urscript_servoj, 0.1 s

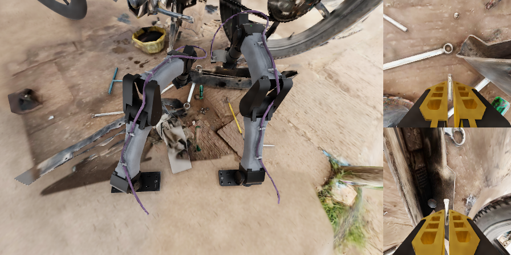R joints 3 147 149 -65 3 -80, 590 -222 133, 45 -3 -89, 88 -13 45, 3. L joints -25 148 131 -56 -17 -51, 529 42 53, 37 14 -92, 47 -88 5, 6. Camera 60 3 589, 33 -3 -94, -4 -100 2
servoj([0.0474, 2.5617, 2.5924, -1.1425, 0.0584, -1.3956]) # right
rq_move(247) # right
servoj([-0.4372, 2.5889, 2.2950, -0.9837, -0.2894, -0.8952]) # left
rq_move(240) # left

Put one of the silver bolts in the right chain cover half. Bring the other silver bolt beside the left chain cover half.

servoj([0.0379, 2.6435, 2.6232, -1.1365, 0.0346, -1.3972]) # right
rq_move(255) # right
servoj([-0.4380, 2.6621, 2.2984, -0.9958, -0.2831, -0.8903]) # left
rq_move(255) # left
